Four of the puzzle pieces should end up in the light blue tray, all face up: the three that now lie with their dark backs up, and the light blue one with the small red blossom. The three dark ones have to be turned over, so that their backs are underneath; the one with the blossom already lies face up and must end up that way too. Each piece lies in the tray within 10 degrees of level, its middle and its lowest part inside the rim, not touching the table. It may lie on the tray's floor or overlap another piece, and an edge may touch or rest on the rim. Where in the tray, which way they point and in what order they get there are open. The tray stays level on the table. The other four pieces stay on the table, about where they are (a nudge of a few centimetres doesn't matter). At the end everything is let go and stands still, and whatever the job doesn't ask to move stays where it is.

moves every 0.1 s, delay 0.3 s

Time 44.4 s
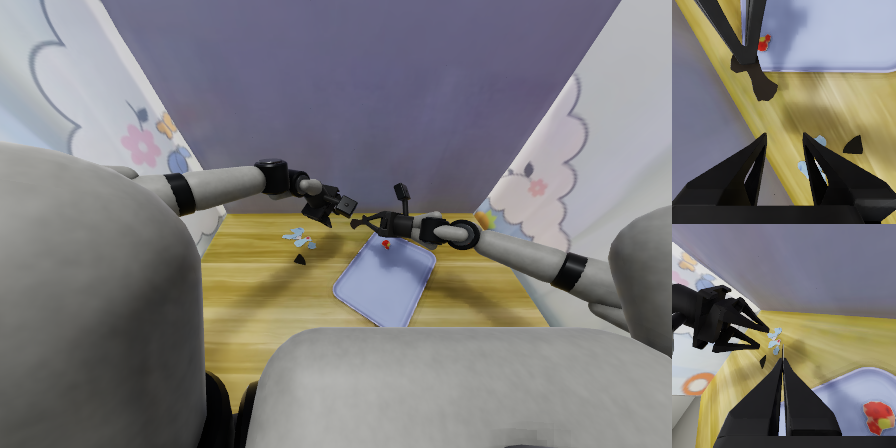C546 R519611357424537553565548560001e610563271 L493616359532594512445529421044e424538287

R511505488527486468500 L462521479498513515500
R512506489526484468500 L465519481497513514500
R512508488525483467500 L466517483497512513500
R511510488524481466500 L474515488498509510500
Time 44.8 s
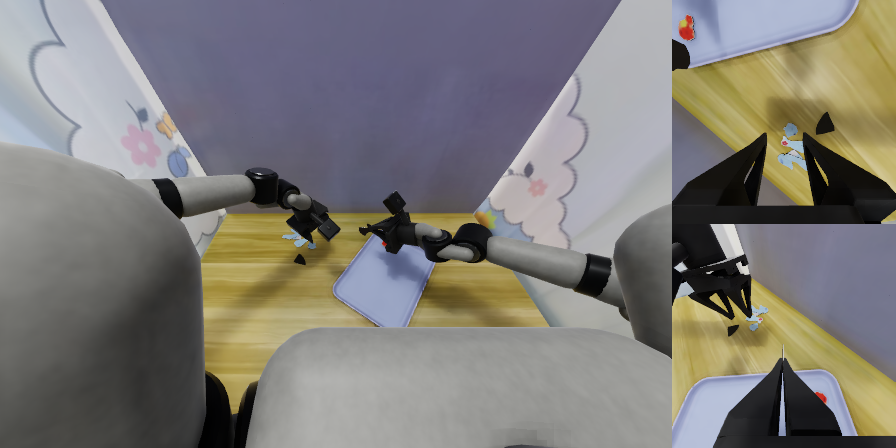C546 R523613352433548556558486580001e613557269 L480624351515599504426514434044e423536285

R510511487523480467500 L480515491499506507500
R510512488520479468500 L488512496500503504500
R511514488518479468500 L494510498
R510512492515482473500 L496506499
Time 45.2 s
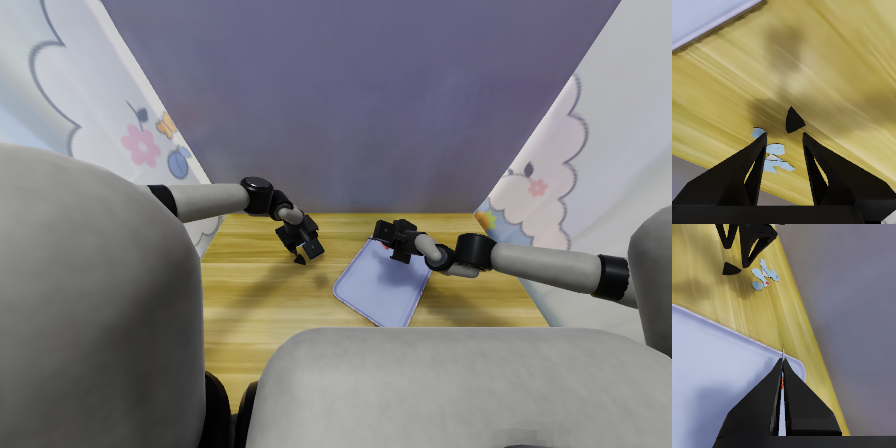C546 R528619346443558559515437576001e613551269 L471630346502600501417502445044e422536284

R509512494512485478500 L496503499
R507508496508490485500 L497501499
R503504497505494491500 L497501499
R501501500502497496500 L498501499
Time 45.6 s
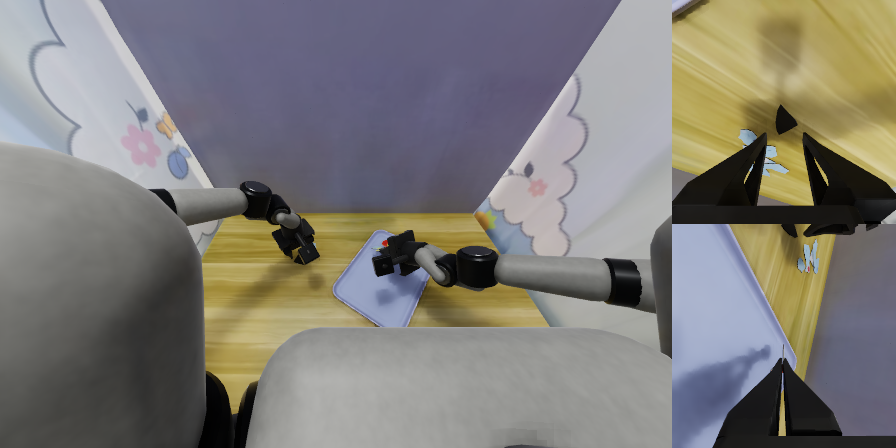C546 R531625341452566558468425558001e613547269 L469633346500600500417500444044e422536284

hold
hold
hold
hold
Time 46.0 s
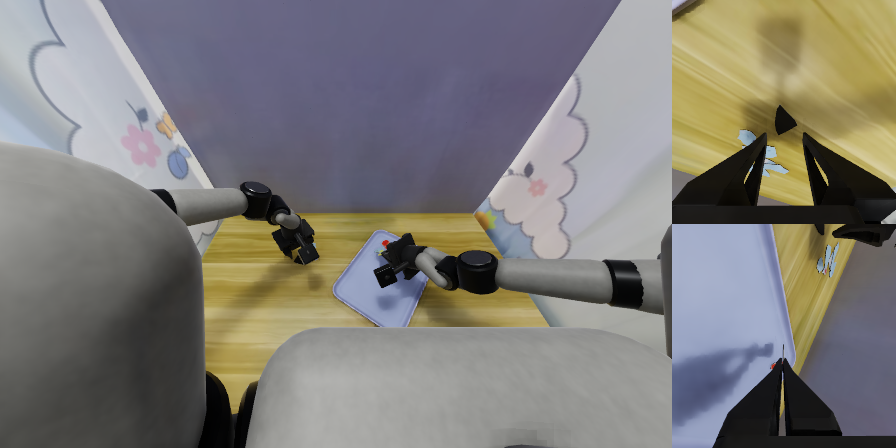C546 R532626341454567559459426553001e613546270 L468633345500600500417500445044e422537284

R500503499 L499503499
R500506499 L500507499
R500508499 L500510498
R499508498 L501510499
R498509497 L502510500
R498508498 L501509501
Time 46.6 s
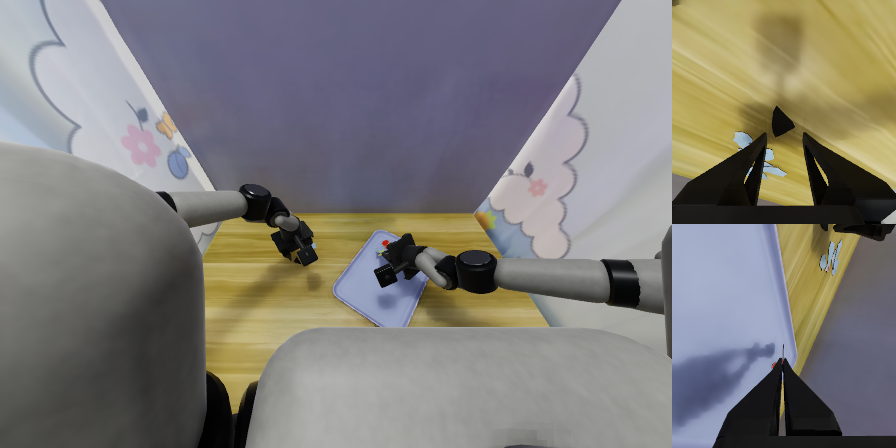C546 R533628342455567558459426553001e612547270 L467636345499600500417500445044e422538284

R498505498 L501507500
R498502498 L502505501
R499499498501500501519 L502502501500500500495
R500499498501500500519 L501501501500500500495
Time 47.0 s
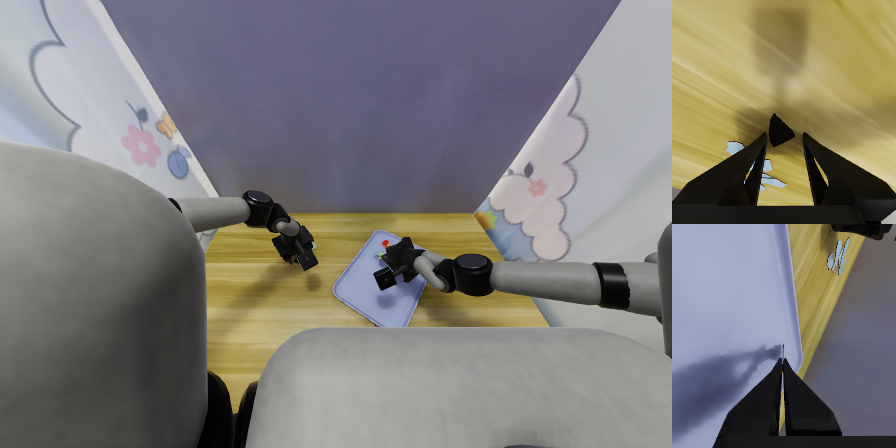C546 R533631341455568558459427554001e612549271 L467640345500600500416500445044e423540284

R500499498500500500512 L500501501500500500490
L500502500500500500490
L500501499500500500490
L501501499500499500490
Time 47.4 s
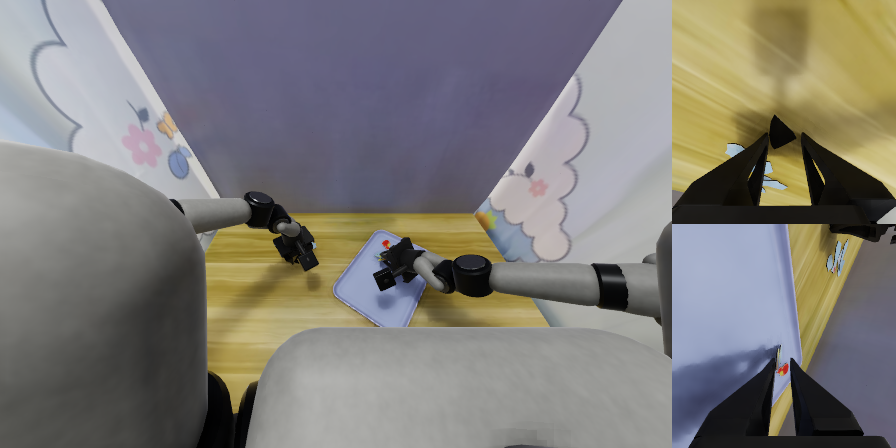C546 R532631341454567558459426553019e612549271 L468640345500600500416500445036e423540285

L501501499500499500495
L501501499499500500495
L501501499499500500495
L501501499500500500505
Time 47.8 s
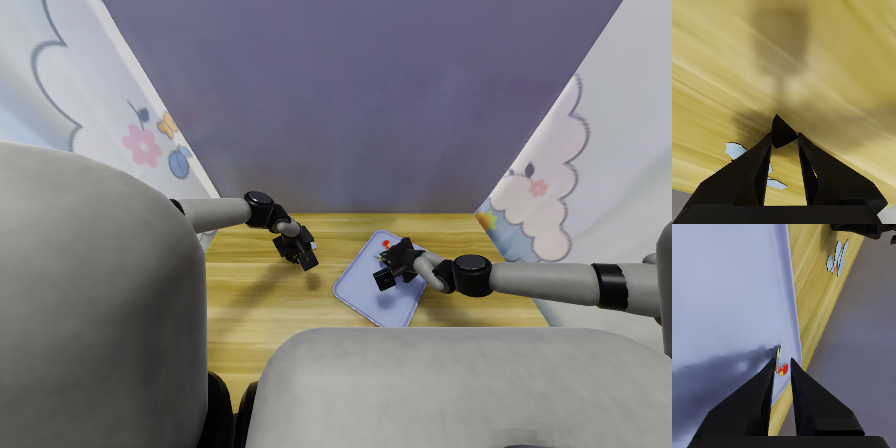C546 R532631341454567558459426553019e612549270 L468640345500600500416500445032e423540285

R503495496 L501498499
R506491492 L501495499
R509485489499501502500 L502486500
R510480490499503503500 L503479500
R504480499495508511500 L512475508501496496500
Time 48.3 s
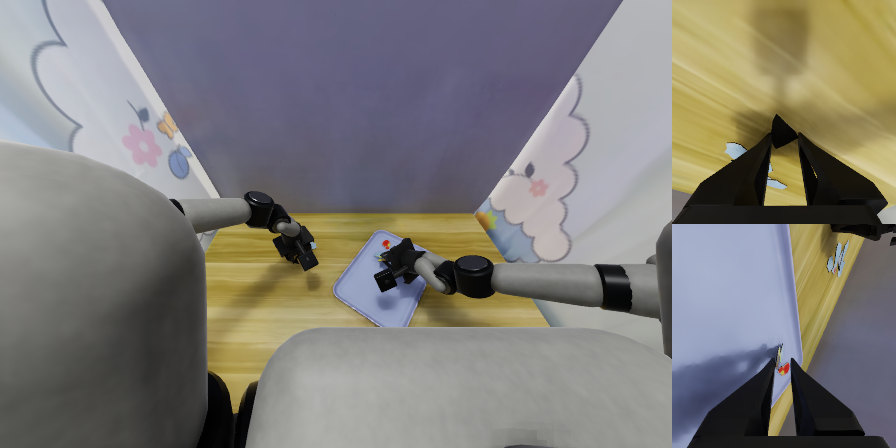C546 R533630338455568557459427554019e613547269 L468640345500600500416500445032e423540285

R497484506491513518500 L518477514502491493500
R493484514487518526500 L527479518503488490500
R488485511483521532500 L532478520503488489500
R488486511480522534500 L533478521503488488500
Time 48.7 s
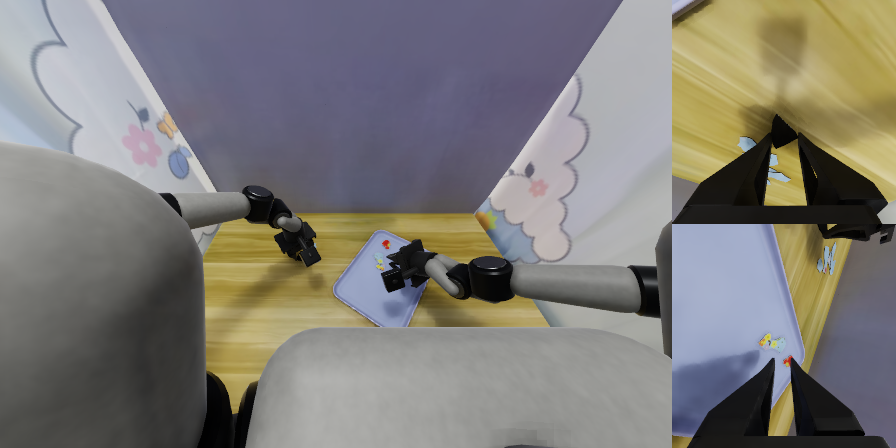C546 R535624337452566558476427564019e615543266 L472634346505600500419504441032e423538285

R487486511479521534500 L536479520503488488500
R488486513477520534500 L537480518503488488500
R487488513476519534500 L537480518503488488500
R488490513475517534500 L535479518502489488500
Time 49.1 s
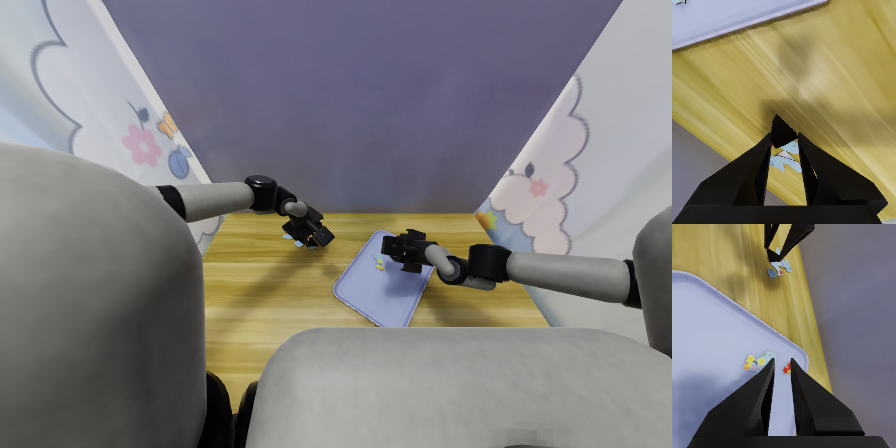C546 R531618342441556558531450581019e615547266 L482626355518598507433517428032e424539286

R489492513473516533500 L534479518502489488500
R489492513472514533500 L530482515502490490500
R487490514472513533500 L527485511502492491500
R488493514470512532500 L519489507501495494500
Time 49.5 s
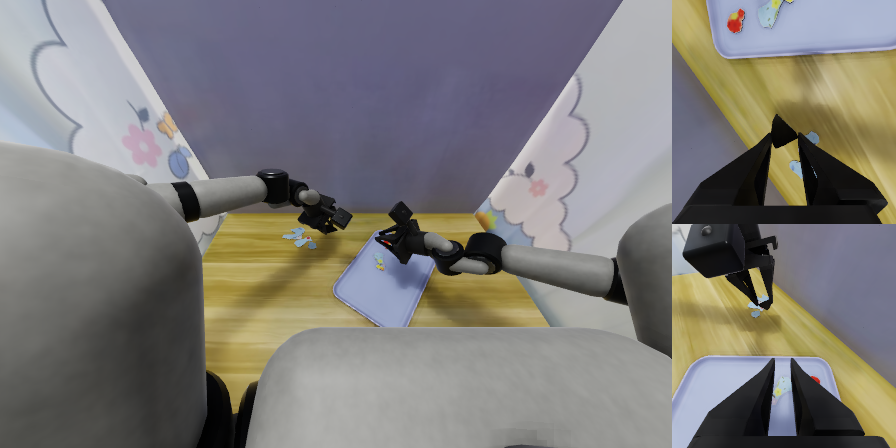C546 R526613347431546556565506576019e615553267 L494619363532594515450530419032e426541288

R488494514469510532500 L513491505501496496500
R489495512471508528500 L508493503500498497500
R489496511473507525500 L506494501
R482498513481504518500 L504495500
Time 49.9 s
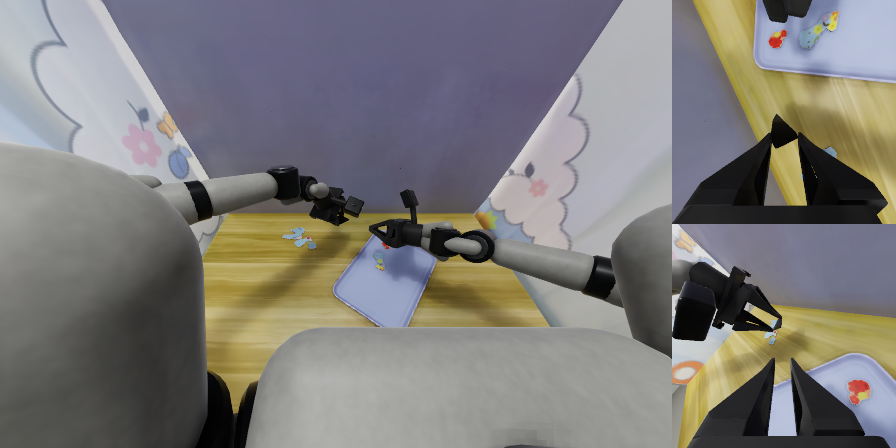C546 R522610353421533552559565548019e613558269 L501617366538590520460535415032e427543290

R476501516489502512500 L503496500
R476501513495501506500 L503496500
R482500512 L502496500
R491499507 L502497500
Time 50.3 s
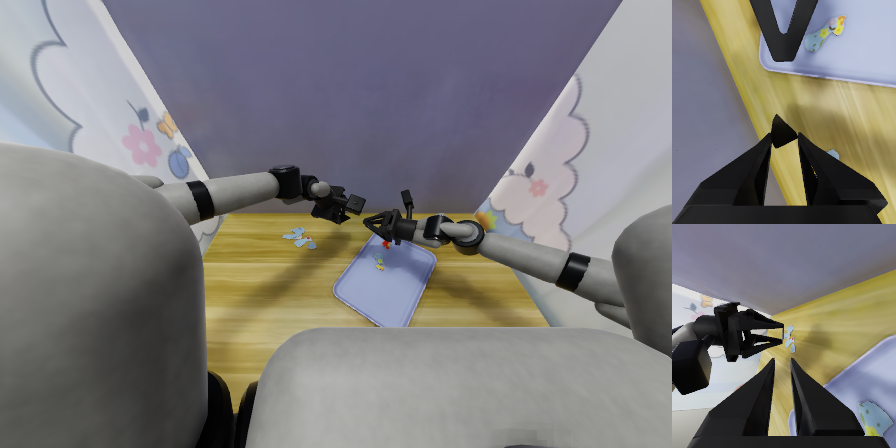C546 R516611358417526548541589521019e609565273 L502616366539590520461536415032e428543290

R498500503 L502498499
R500498501 L501498500
L501498500
R500499502
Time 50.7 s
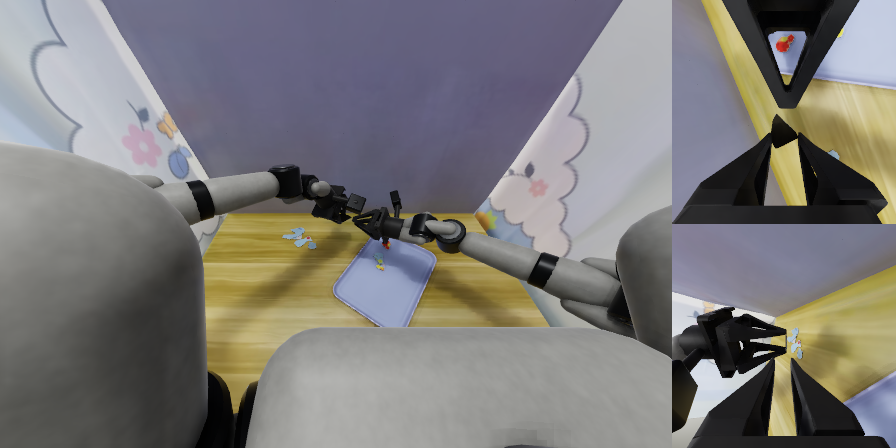C546 R511612360416525549538590519019e605569276 L502615366539590520461536415032e428543290

R500499502
R501499501
R501498502
R500498502
R500498501
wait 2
R497500504
R494502508
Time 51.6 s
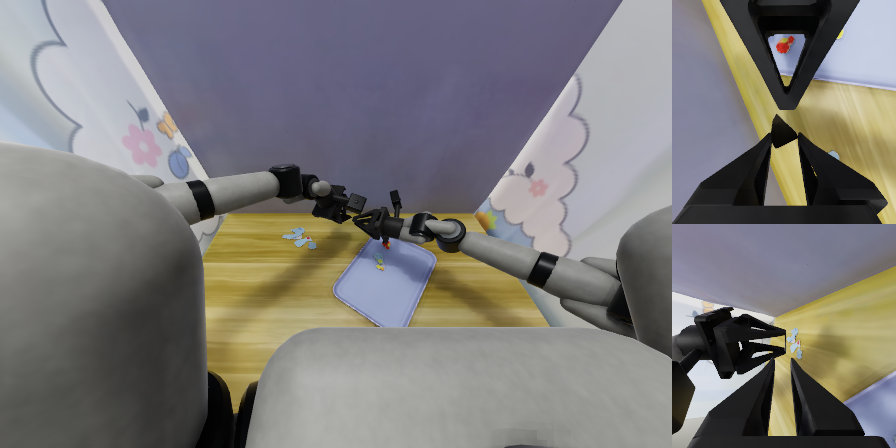C546 R511612360416526549539590520019e604570276 L503615366540590520461536415032e428543290

R489502511
R486502511
R486501509500500501495
R488501506500500501495
R493501503500500500492
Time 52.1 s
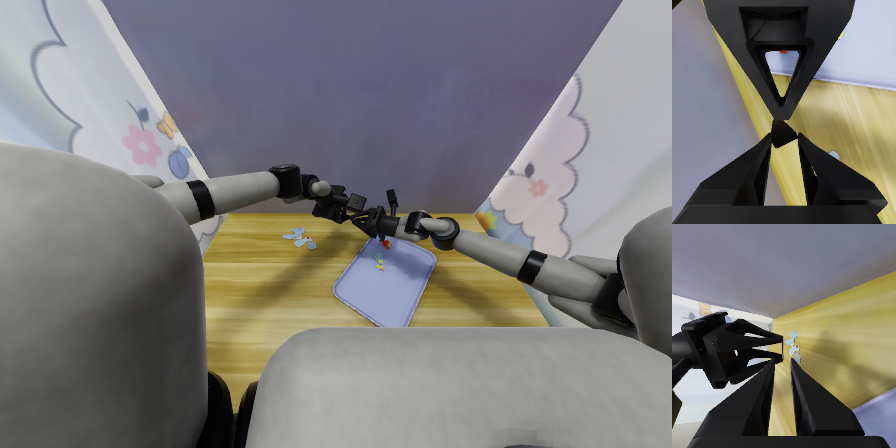C546 R508613364417526549539590520019e601571278 L503615366540590520461536415032e428543290

R498500501500500500493
R500499500500499500495
R500499499500499500496
hold
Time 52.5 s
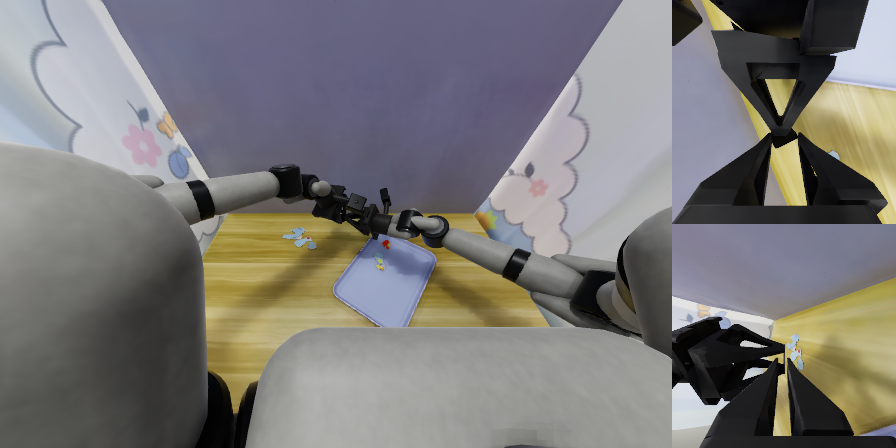C546 R505614366417525549539590520005e598573280 L503615366540590520461536415032e428543290

hold
hold
R499499500500500500505
L499499500500500500514
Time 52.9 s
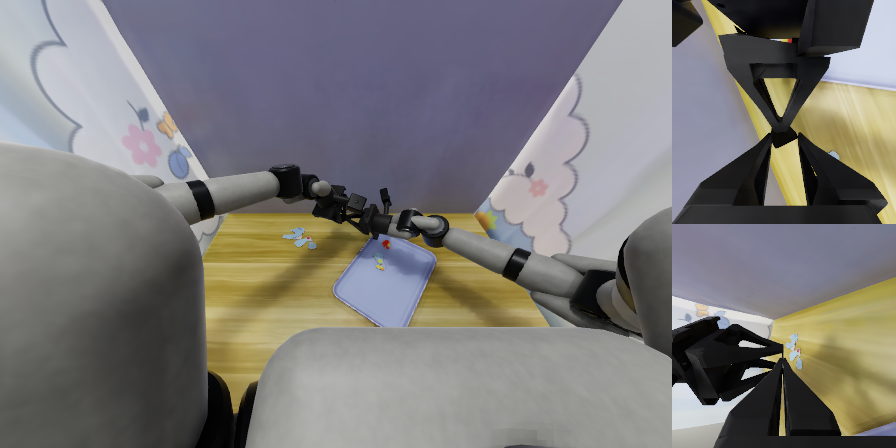C546 R505614366417526549539590520001e598573280 L503615366540590520461536415032e428543290

L499498500500500500514
R505497497 L497496500500500500509
R511496494 L496495499
R519496489504499497500 L492490500
R524496487508499493500 L488486501
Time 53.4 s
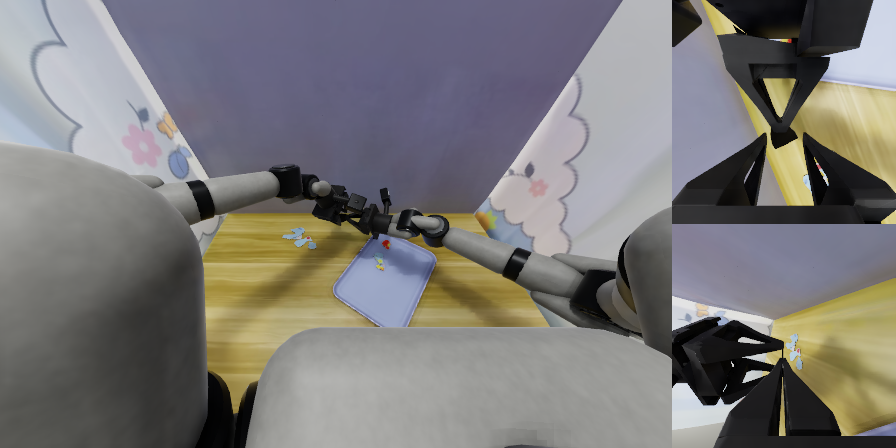C546 R506614366417526549540590520001e600572280 L503615366540590519461536415044e427543290

R523498489517497484500 L482492502500501504500
R520500490524495478500 L480500500499503506500
R518503488527492474500 L475509499498505509509
R521501490530491471500 L467518500497506512509
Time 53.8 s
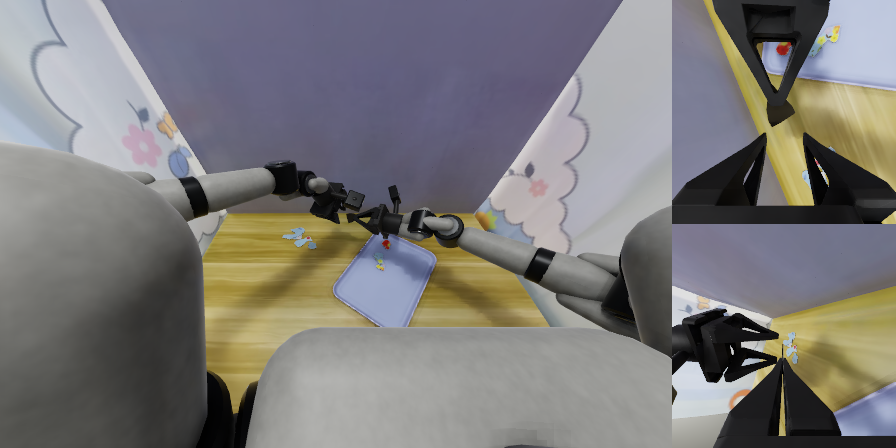C546 R514611363419529551550580534001e605567276 L500612366539590518460535415044e426541289

R524502491531490469500 L462523500496507514511
R523504489530488468500 L463523499495508514507
R523506489528487468500 L463522499495508515510
R523506490528486468500 L466521499496509514507
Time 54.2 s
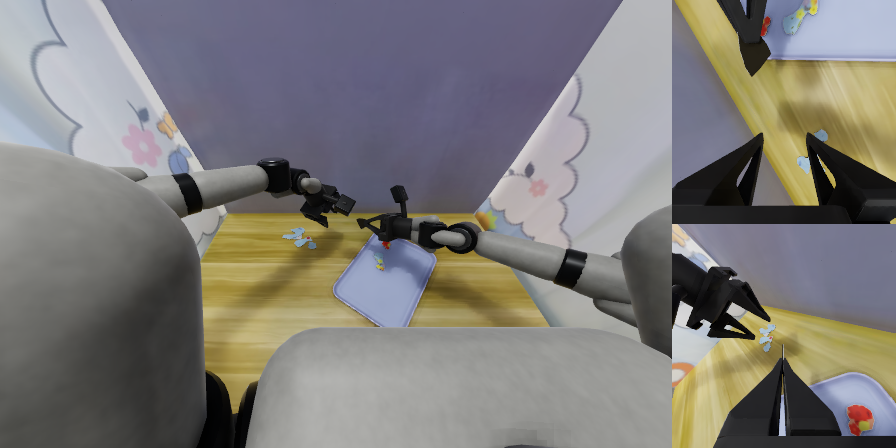C546 R521613357426539554566533567001e610559272 L489618365527596511448525418055e426540289

R523507490527484468500 L470519500496508513509
R522510490525483468500 L471518500496507512506
R522512490524482467500 L480517499497505509505
R523513490523481466500 L486516499498503506500
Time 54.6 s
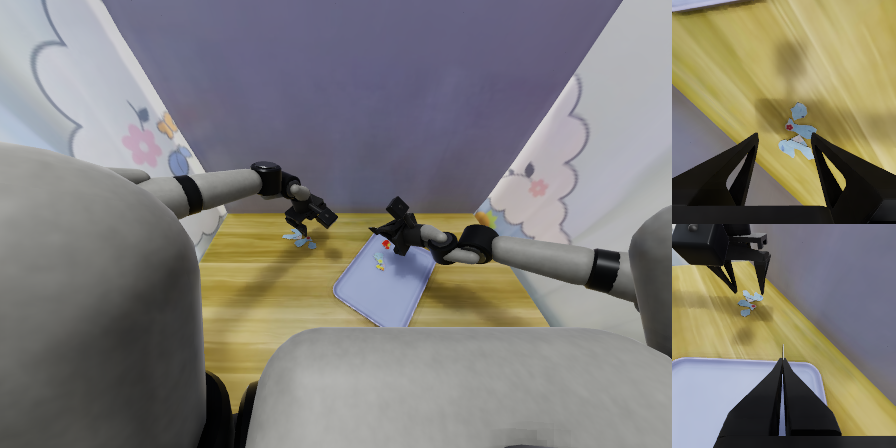C546 R530617353435550557550472582001e613552270 L475627364509600503436508424067e428541291

R522515489521480467500 L493512499499502503500
R522516490519479468500e503492493 L495510498
R519515491514482473500e503495494 L497506499
R518516491510486478500 L496503500
